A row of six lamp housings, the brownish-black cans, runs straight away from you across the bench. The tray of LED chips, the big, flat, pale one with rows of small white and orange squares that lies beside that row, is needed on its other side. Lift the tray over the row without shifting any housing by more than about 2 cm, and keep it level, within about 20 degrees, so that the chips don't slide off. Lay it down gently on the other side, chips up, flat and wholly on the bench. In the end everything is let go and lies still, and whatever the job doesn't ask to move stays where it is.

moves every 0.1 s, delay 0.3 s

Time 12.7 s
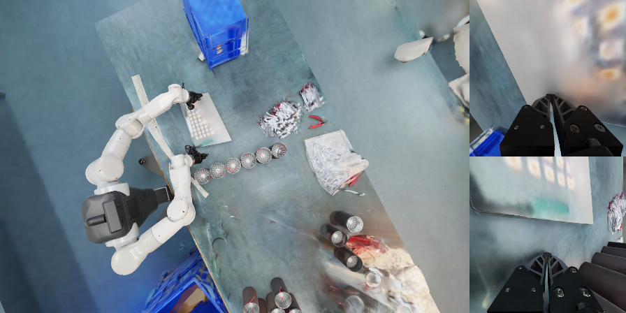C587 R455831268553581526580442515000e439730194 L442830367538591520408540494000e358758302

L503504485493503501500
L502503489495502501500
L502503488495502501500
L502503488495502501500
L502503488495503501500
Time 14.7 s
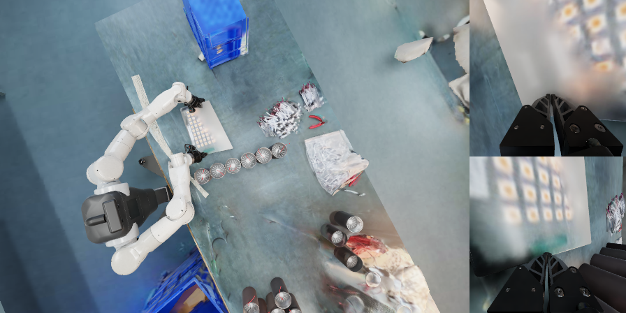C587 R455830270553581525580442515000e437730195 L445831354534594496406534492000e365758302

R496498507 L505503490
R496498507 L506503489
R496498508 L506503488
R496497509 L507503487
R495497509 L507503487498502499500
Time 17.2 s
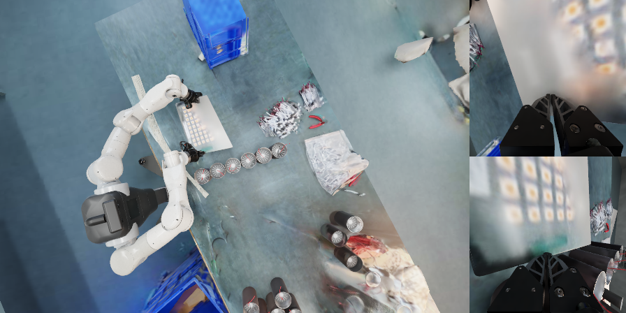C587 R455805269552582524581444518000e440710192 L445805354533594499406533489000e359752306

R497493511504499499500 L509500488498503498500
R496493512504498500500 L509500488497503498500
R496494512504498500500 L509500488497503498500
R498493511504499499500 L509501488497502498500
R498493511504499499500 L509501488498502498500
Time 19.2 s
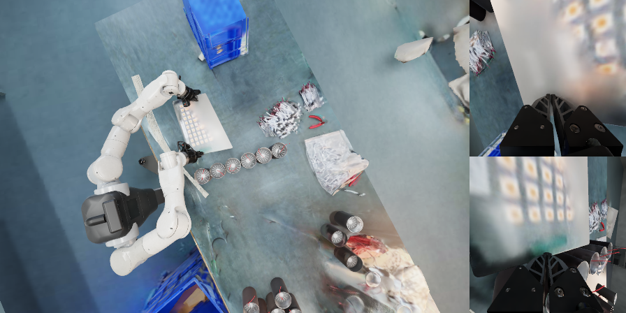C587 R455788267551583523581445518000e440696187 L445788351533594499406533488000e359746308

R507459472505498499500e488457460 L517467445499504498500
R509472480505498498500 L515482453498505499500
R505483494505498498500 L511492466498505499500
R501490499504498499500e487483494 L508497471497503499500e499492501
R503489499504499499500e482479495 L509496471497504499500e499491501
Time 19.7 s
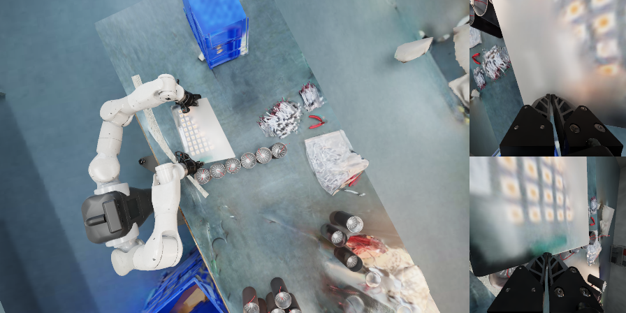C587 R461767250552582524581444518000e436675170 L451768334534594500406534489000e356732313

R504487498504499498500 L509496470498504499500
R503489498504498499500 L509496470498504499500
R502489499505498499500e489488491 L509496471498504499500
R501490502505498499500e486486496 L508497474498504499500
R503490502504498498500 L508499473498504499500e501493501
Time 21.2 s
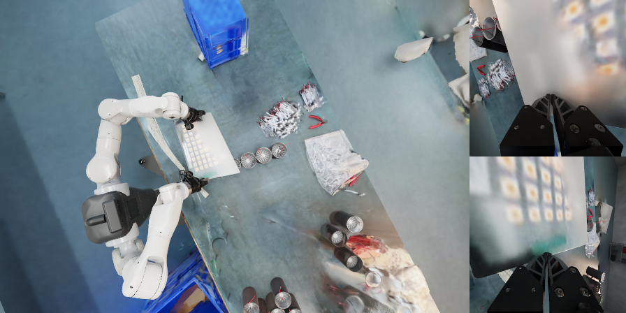C587 R465765230552582524581444517000e428662154 L456766314534594499407534489000e357727314

R503492499504498499500e495496489 L506499470498504500500
R504492499505498499500 L506499471498504499500
R503492499505498499500 L506499471498504500500e506493500
R502492499504498499500 L506499470499505500500e507492500
R502493501504498499500 L505498473499504499500
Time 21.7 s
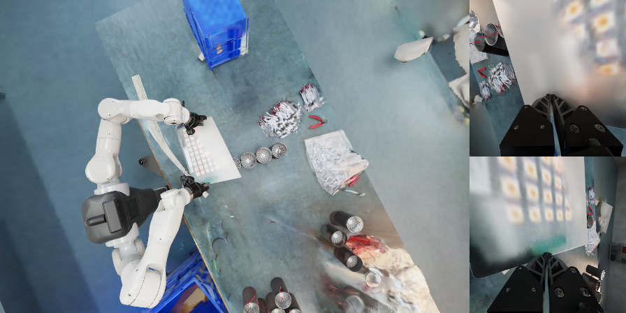C587 R467765223551582525581444517000e427661149 L458766307534594499407534488000e359725314

R503493501504497499500 L505499473498504499500
R503493500504497499500 L505499472498504500500
R503492499504498499500 L505499471498504500500
R503492499504498499500 L505499471498504500500
R503492499504498499500 L504499471499504500500e508491499
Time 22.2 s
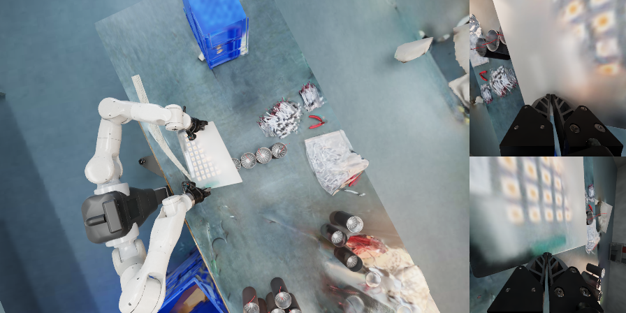C587 R469765216551582525581444517000e427661141 L460766300535594499407534489000e361723314

R503493499504498499500 L504499471499505500500e508489499
R503493499505497499500 L504498471498505500500
R503493501504497499500 L503499473498504500500
R503493500504498499500 L503499473498504500500
R503493499504498499500 L504499472498504500500
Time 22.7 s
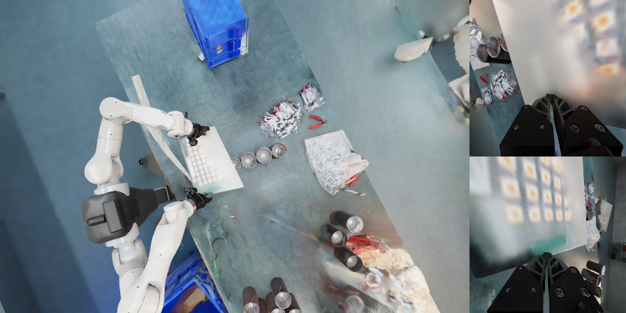C587 R471765209551582526581444517000e426662135 L462766293535594499407534489000e364721313

R503493498504498499500 L504499471498504500500
R503493498504497499500 L503499471499504500500e509490498
R503493498504497499500 L503498471499504500500e509488498
R503493498504498499500 L503498471498504500500
R503493498504498499500 L503499472498504500500
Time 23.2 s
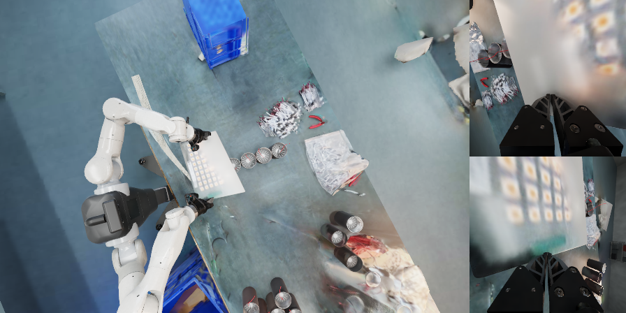C587 R473765203551582526581444516000e424662129 L464766287535594498407534489000e367720313

R502493501504498499500 L501499474499505501500
R502493500504497498500 L501499474499505501500
R503493499504497498500 L502499473499504500500
R503494498504498499500 L502499472499504500500e510489497
R503494498504497499500 L503499472499504500500e510488496
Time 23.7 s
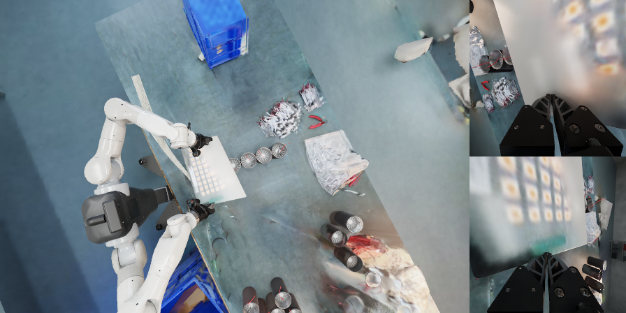C587 R474765196551582526581444516000e422663122 L465766280535594498407534489000e371717312

R502494498503497499500 L502498472498504500500
R502494498503498499500 L501499472498504500500
R502494498504497499500 L501499472499504500500
R502494500504497499500 L500499474499504501500
R502494500504498499500 L501499475499504501500
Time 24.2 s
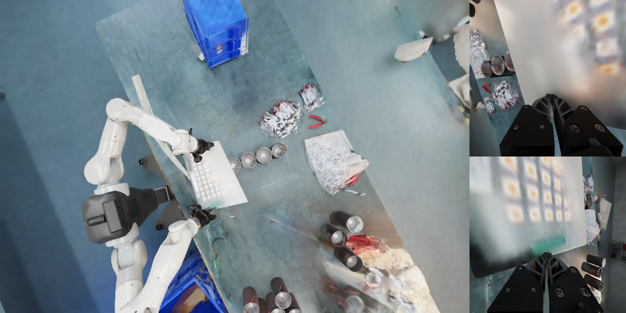C587 R476765189551582526581444516000e418664116 L468766273535594498407535489000e375714310

R501494499504497499500 L501498474499504500500e511490495
R501494499504497499500 L502498473498504500500e511489494
R502494498503497500500 L501498473499504500500
R501495498503497500500 L501499473499504501500
R503494498504497499500 L501498473499504501500
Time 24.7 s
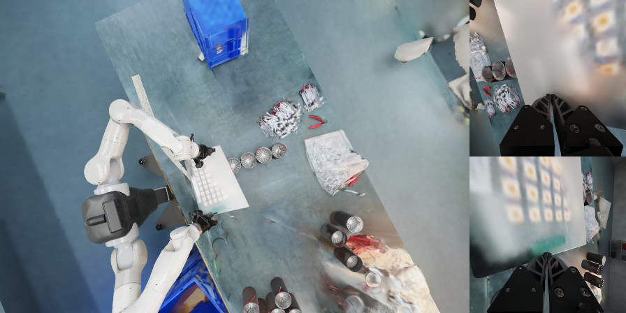C587 R478765182552581527581443515000e415665111 L469766266535594498407535490000e380713308

R502495499504497499500 L501498474498503501500
R501494502504497499500 L500499476498503501500
R501494502504497499500 L501498476498504500500
R501495500504497499500 L501498474498504500500e510491493
R501495498504497499500 L501498473499503500500e512490492
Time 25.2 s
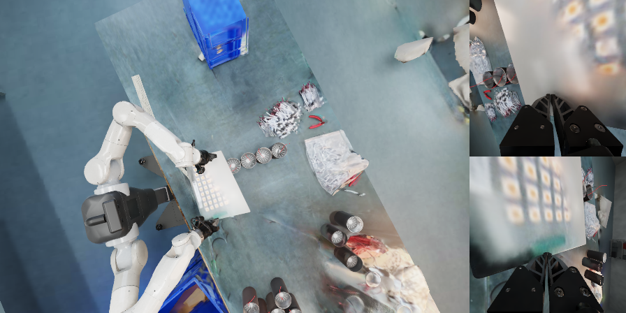C587 R480766175551582527581444515000e411666107 L471766259535594498407534490000e385711306

R501495499504497499500 L501498474499504500500
R502495499504497499500 L501498474499504501500
R501495499503497500500 L502498474499503501500
R501495499503497500500 L501497474498503500500
R500496503504496499500 L500497477498504500500
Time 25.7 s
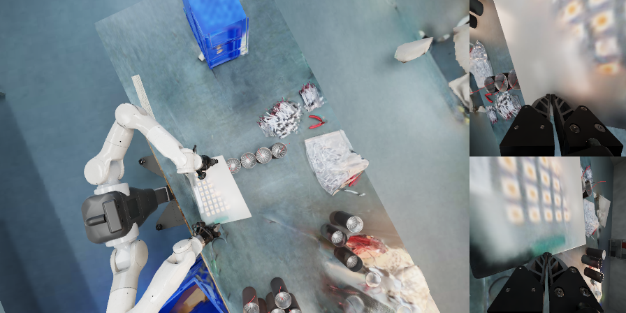C587 R482766168552581527581443515000e406666104 L473766253535594498407535490000e389709303

R500496502503497499500 L501498476498504500500
R501496500503497500500 L501498474499503500500
R501496499503496500500 L501497473499503500500e512493489
R501496499504496499500 L501497473498504500500
R500496501504497499500 L501497475499504501500
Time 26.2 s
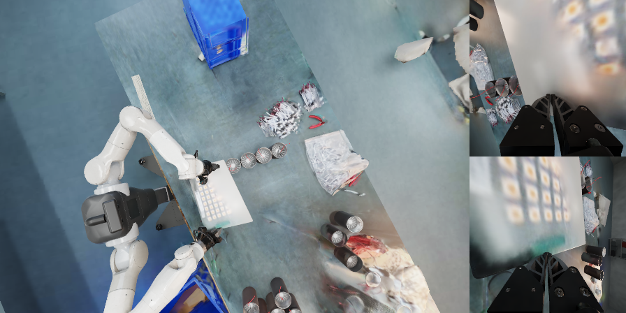C587 R484766162552581527581443515000e403666103 L475766246535594498407535490000e394708300

R500496500503497500500 L501498474499504501500
R500496500503496500500 L501498474498504500500
R500496503504496500500 L500497476498503500500
R500497503503497500500 L500497476498503500500
R500497501503497499500 L501496474499504500500
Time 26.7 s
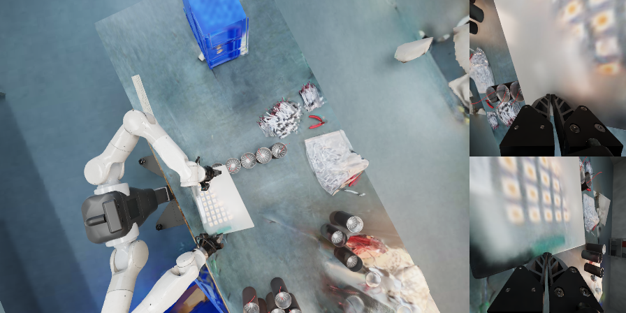C587 R486765155552581528581443515000e400666102 L477766239535594498407534491000e399706296

R500497500503496500500 L501497473499504500500
R501496501504496500500 L501497474498503500500
R501496501504497500500 L501496474498503500500e509493488
R500497501503497500500 L501496473498504500500e510491486
R500497502503496499500 L501496474499504500500
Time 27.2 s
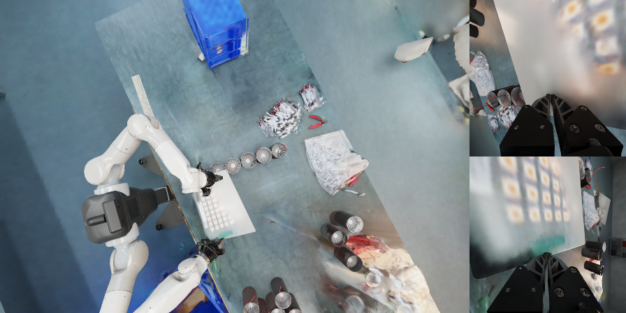C587 R488765147552581528581443514000e398666101 L479766232535594498407535491000e404706291

R499498504504496500500 L500497477499503500500
R500497504504496500500 L500497477499503500500
R500497503503496500500 L501497475499504500500
R501497501503497500500 L501497474498504500500
R501497502504496500500 L500497474498503500500
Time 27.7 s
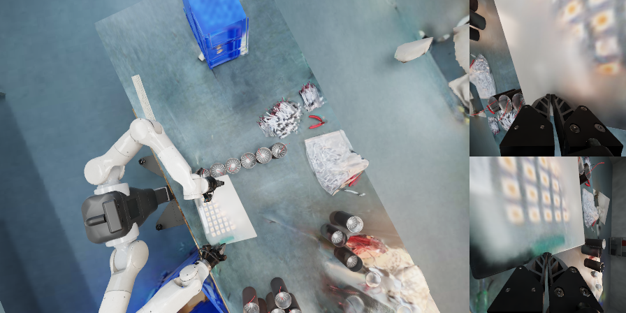C587 R489765141552581528581443514000e397666101 L481766225535594498407535491000e408704286

R501498501504496500500 L500496473498503500500
R501498501503497500500 L501496473498504500500e508492484
R501498502503497500500 L501497474498503500500e507491484
R500498506504496500500 L501496477499503500500
R500499505504496500500 L500497477499504500500
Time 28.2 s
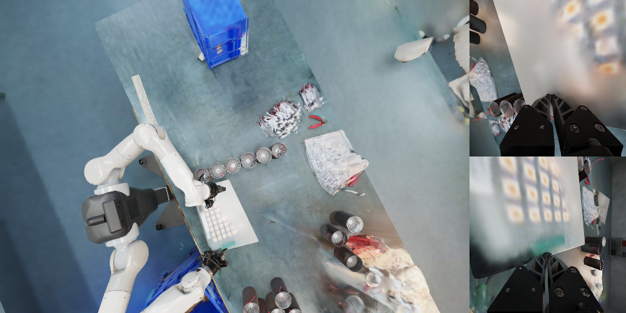C587 R491765134552581528581443514000e396667100 L482766218535594498407534491000e411704281

R500500504504496500500 L500498476499504500500
R501500503504496500500 L500500474498503500500
R501501504504496500500 L500500474498503500500
R501501504504497500500 L501498475499503500500
R500502504504497500500 L501498475499503500500
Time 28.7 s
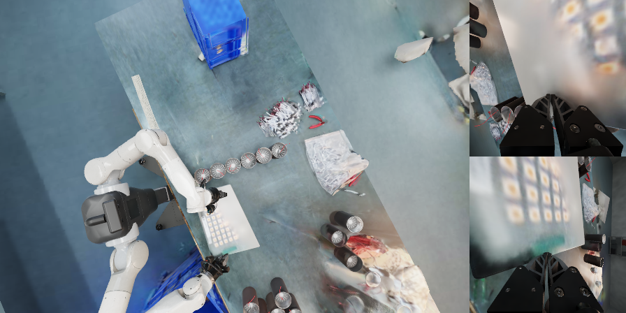C587 R493765127552581528581443514000e396667099 L484766212535594498406534491000e414702275

R500502504504496500500 L501498475499503500500
R500501507504496500500 L500498477498503500500
R501504508504496500500 L499501478498503500500
R500508508504496501500 L499505477498503500500e504497486
R500509507504497501500 L498507476499503500500e504497485
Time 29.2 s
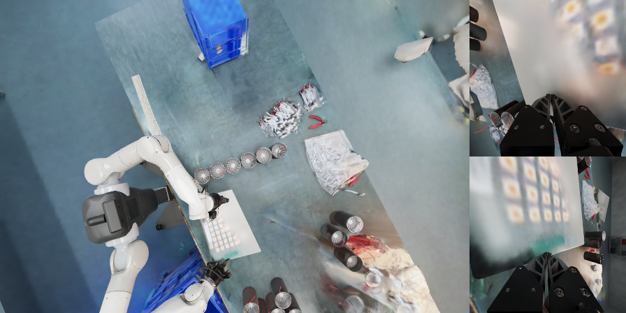C587 R495766120552581528581443514000e397669098 L486767204535594498406534492000e417700268

R501508507504496500500 L500505477499504500500
R501509507504496500500 L500505476498504500500
R501509507504497500500 L499507476497503500500
R501509507504497500500 L498507476498503500500
R500507509504497500500 L498504477498503500500e502494485
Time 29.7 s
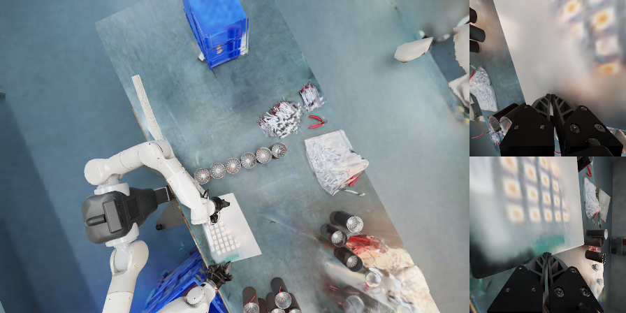C587 R496771115551581529581443515000e400671097 L488772199535594499407534491000e419700262

R499509512505496500500 L498507480498503500500e501494486
R500511514505496500500 L500508481498504499500
R499514513504497500500e511506499 L498510480498504500500
R500513512504497500500e510505499 L497511479497504501500
R498514513504496501500 L497511479497504500500
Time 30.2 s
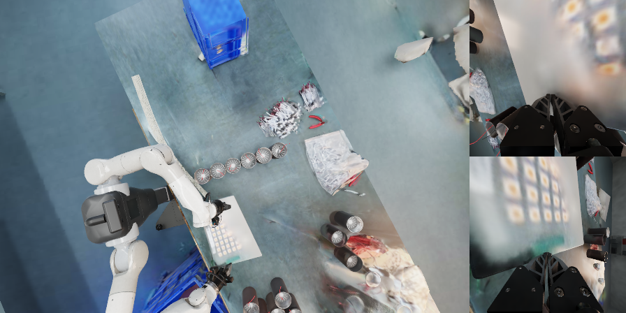C587 R497776111551581529581443514000e402674095 L489777195535594499407535491000e420701257

R499513513504496500500 L498511480498504500500e502498488
R499513513505497500500 L497510480498504500500e501495486
R499511515505497500500 L499505481498504499500
R499511516504497500500 L498507482497504500500
R499512516504497500500 L497511482497504500500
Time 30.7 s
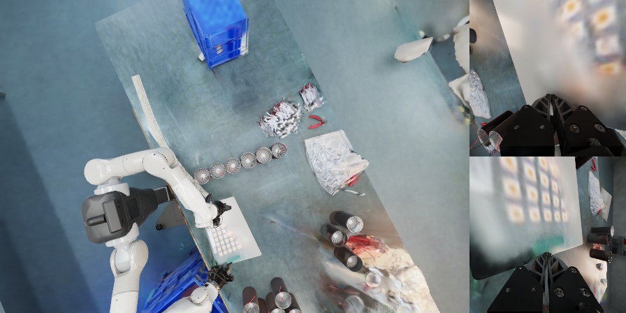C587 R498783108552581529581443514000e406677094 L489784192534594499406534491000e421704254

R499513516504497500500 L497512482497504500500e501501490
R500513516504497500500 L497512481497504500500e501499489
R500513517504497500500 L498510482497503499500
R500513517504497500500 L497511482497503500500
R501512518505497499500 L496512482497504501500
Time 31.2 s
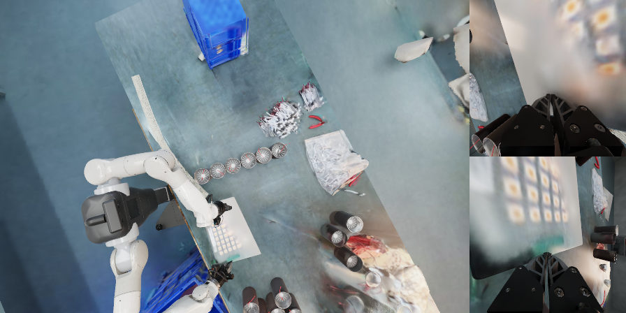C587 R498790107551581529581444515000e408682091 L490791191534594499406534492000e422705251

R501509518505497499500 L497509482497504500500e501499490
R500509518504497500500e508506500 L497509482497503500500e501498490
R501510518504497499500e508507500 L497509482497504500500
R500512518504497499500 L497511482496504500500
R499513518504497500500 L496512482496503500500
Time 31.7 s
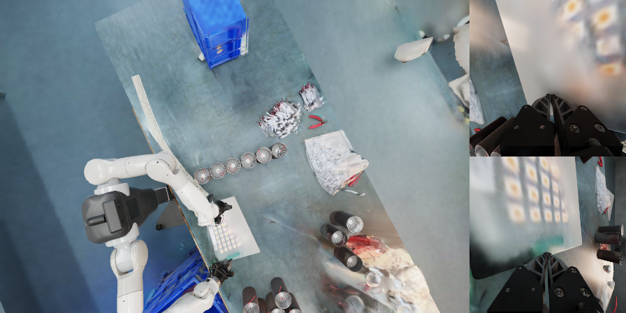C587 R498796107551581529581444515000e411687089 L490797191534594500406534492000e423708249

R500512518504497500500 L497512482497503500500
R500512518504498500500 L497512481497504500500e501503490
R500512518505498499500 L497511481496504499500e501503491
R501509519505497499500 L497507482496503499500
R500509518504497500500 L496509481496503500500
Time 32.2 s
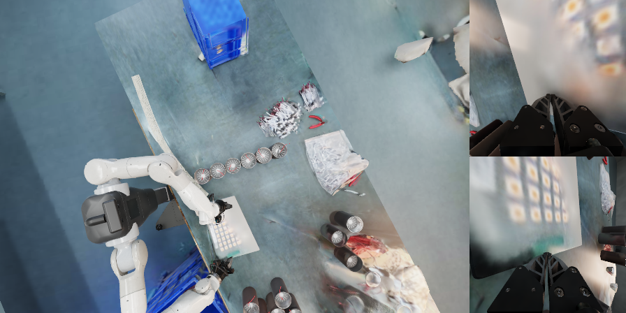C587 R498803107551581529581444515000e413691089 L490804191534594500406534492000e423711247

R500510518504497500500 L496512481496504501500
R499512518505498500500 L496513481496504501500
R500512518505498499500 L496512481497503500500
R500512518504498499500 L496511480497503499500
R500511518504498499500e504513498 L496511481496504500500
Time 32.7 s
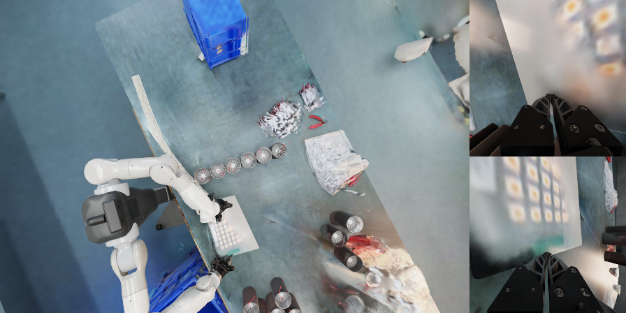C587 R498811107550581529581444515000e415698086 L490812191534594499406534492000e424714245

R500511519505497500500 L497511481496504500500
R500509518504497500500 L497509480496503500500
R499508518504498500500 L496508480496503500500
R500507518505498499500 L497507480496503500500
R499507517505497499500 L496507480496504500500
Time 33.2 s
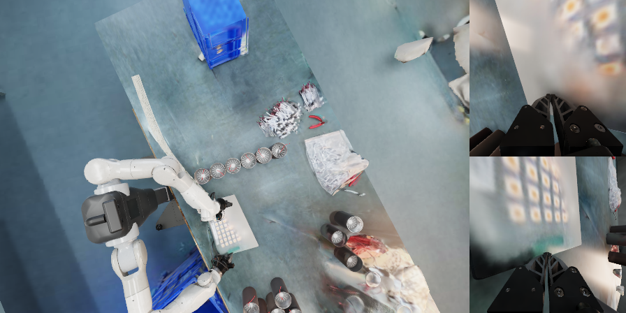C587 R498817107551581529581444515000e415704085 L490818191534594500406534492000e424719244

R500506517504498500500 L496506480496504500500
R500504518505498500500 L497506481496503500500
R500504517505498499500 L497505480496503499500
R499504517504497500500 L496504480496504499500
R498503517504498500500 L496503480496504500500
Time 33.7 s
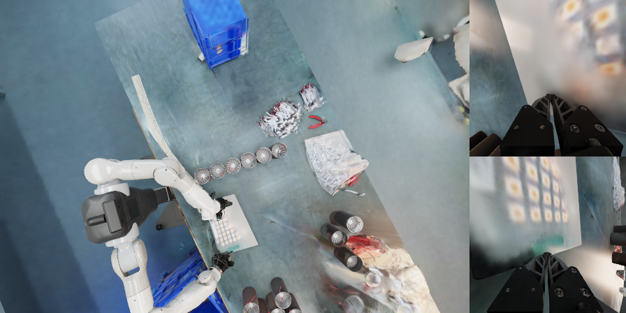C587 R498822107551581529581444515000e414709083 L490823191534594500406534492000e424722243

R499502517504498499500 L496503480496503500500
R499503517504498500500 L496502480496503500500
R499502517505498500500 L496501480496503500500
R499501516505498499500 L496501480496503500500
R499501516504498499500 L496501480496504500500
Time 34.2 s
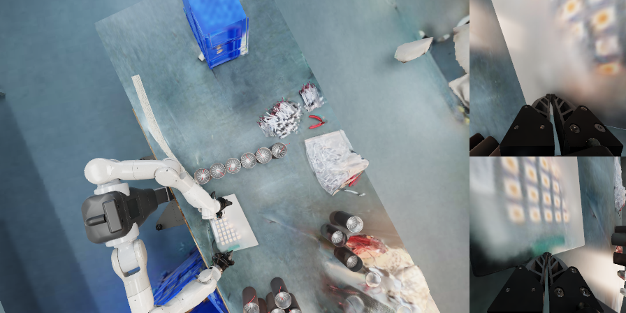C587 R498825107551581529581444516000e413713083 L490826191535594500407535492000e424725242

R498501517504497500500 L497501481496504500500
R498501517504498500500 L497500480496503500500
R498501516504498500500 L496500480496503500500
R498501516504498500500 L496500480496503500500
R498501517505498500500 L496500480496503500500
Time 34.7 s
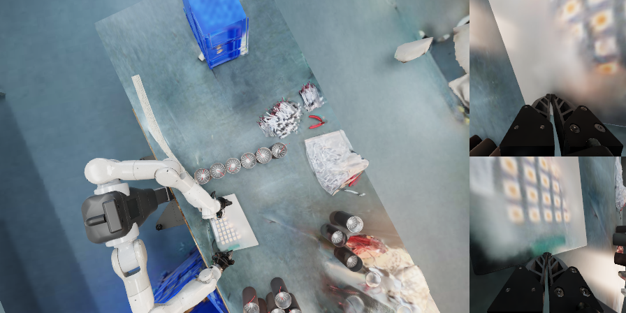C587 R498827107551581529581443515000e413716082 L490828191535594500406535492000e424726242

R498501517504498500500 L496500481496503500500
R498500517504497500500 L497500481496504500500
R499500516504497500500 L497500480496504500500
R499500516504498500500 L496500480497503500500
R499500516505498500500 L496500481497503500500
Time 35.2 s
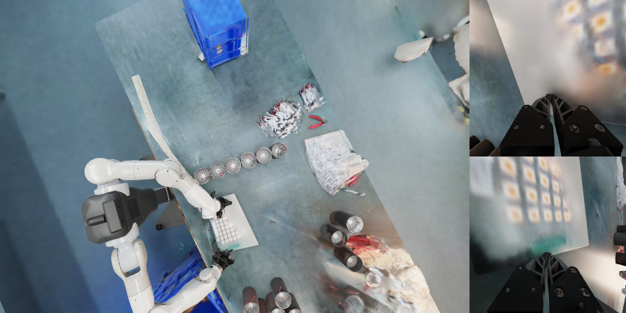C587 R498828107551581529581443515000e412718082 L490829191535594500406534492000e424727241

R499500517505498500500 L496500481496503500500e499506499
R499499517504498499500 L496500481496503500500e499506500
R500497517504498499500 L496499481496502501500
R499497518504498500500 L495499482496503501500
R498498518504497500500 L495499482496503500500
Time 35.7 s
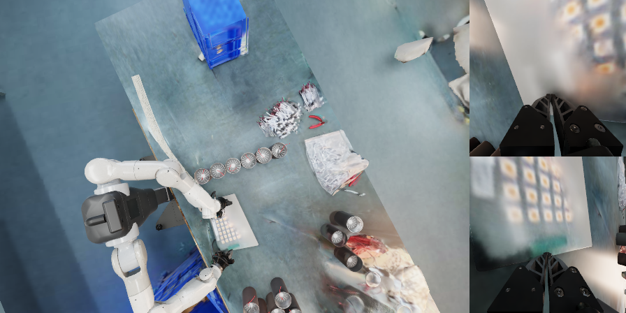C587 R498829106551581529581444515000e412720082 L490830191535594500407535493000e423728241

R499498518504497500500 L495499482496503500500
R499497518505498500500 L495499482496503500500
R499496518505498499500 L495499481496503500500
R499496517504498499500 L495499481496503501500
R498498517504497500500 L495499481496503501500
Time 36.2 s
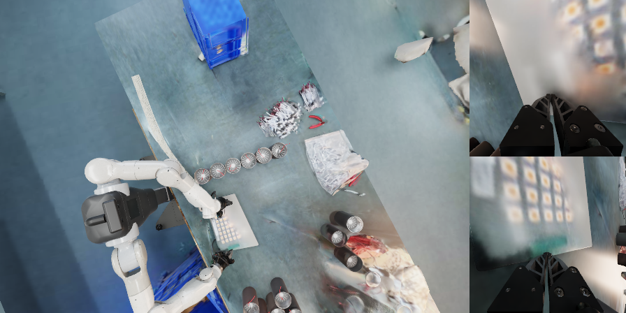C587 R498830106550581529581444515000e411720081 L490830191535594500407535492000e423729241

R498498517504497500500 L495499481496503500500
R498498517504498500500 L495499481497503500500
R498498517504498500500 L494499481497503501500
R498498517504498500500 L494499481496503501500
R498498518504498500500 L494499482496503500500
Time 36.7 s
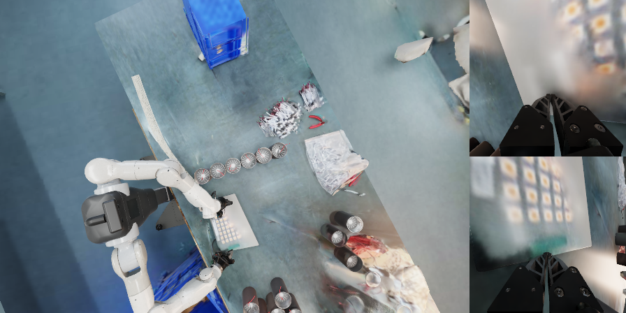C587 R498829106551581529581443515000e411720081 L490830191535594500407535492000e423729241

R498498518504497500500 L494499482496503500500
R498497518505497500500 L494499481496503501500
R498497518505498500500 L494499481496503501500
R499497517505498500500 L494499481496503501500
R499497517504497499500 L494499481496503501500
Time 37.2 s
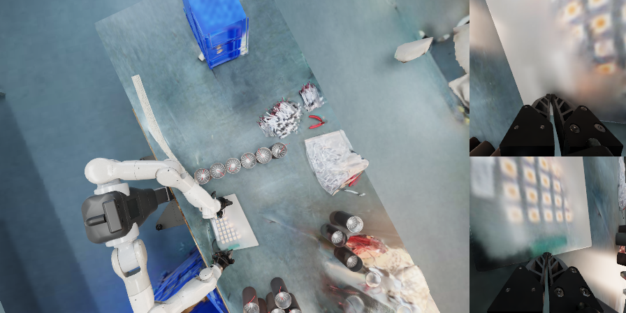C587 R498830106551581529581444516000e411720081 L490830191535594500407535492000e423729241

R499498512504497499500 L496499487496503501500
R500498507504498500500 L497500493496503501500
R500499502504498500500 L499500498497503500500
R501500499503499500500 L499500501
R502491496 L499492503
